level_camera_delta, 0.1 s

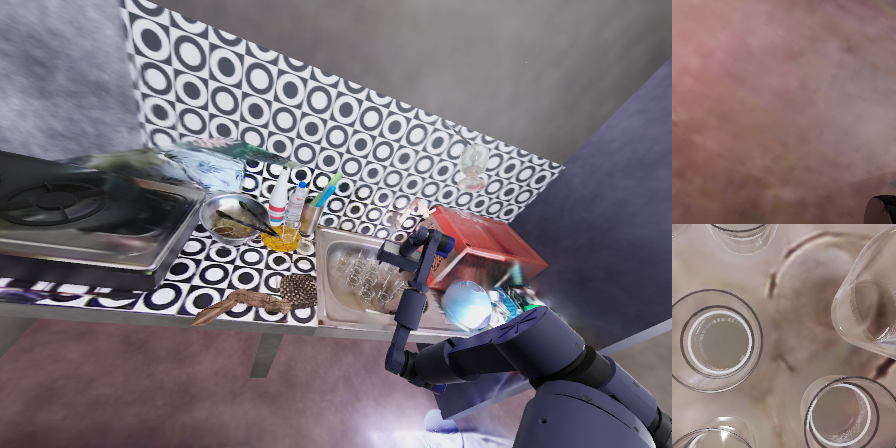R 435 587 630, 19 90 39, 96 -8 -27, 81. L -456 929 -168, -26 91 33, 79 0 62, 82. Base. Head -41 43. Camera 686, 20 58 79, 95 -32 0

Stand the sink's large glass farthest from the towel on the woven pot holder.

R549519497501509507501 L500500500 B500500500
